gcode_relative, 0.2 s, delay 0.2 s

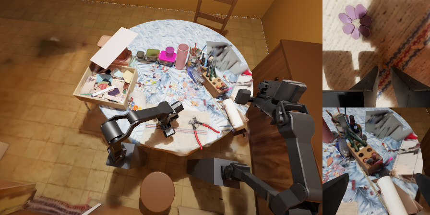R 354 -296 290, 77 5 -64, 4 -100 -3, 86. L 213 89 24, -1 2 -100, -83 -56 -1, 15. Camera -7 71 815, 39 6 -92, 16 -99 1

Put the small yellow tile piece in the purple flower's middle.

T2 G91 G1 X0.5 Y0.4 Z-2.5 A0.0 B0.0 C0.0 S15.1
